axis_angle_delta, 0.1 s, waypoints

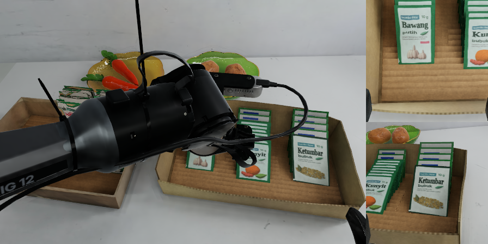R 178 -280 140, 96 7 -27, 5 -100 -8, 100. L 300 -13 173, 50 -12 -86, -20 -98 3, 88. Camera 6 22 530, 70 1 -72, -1 -100 -2

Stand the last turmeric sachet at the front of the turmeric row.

right position: 0.0 0.0 0.0; rotation: -0.97 0.03 -0.22 0.1
left position: 1.5 13.5 2.7; rotation: -0.27 -0.96 0.05 9.8; gripper: 8.9
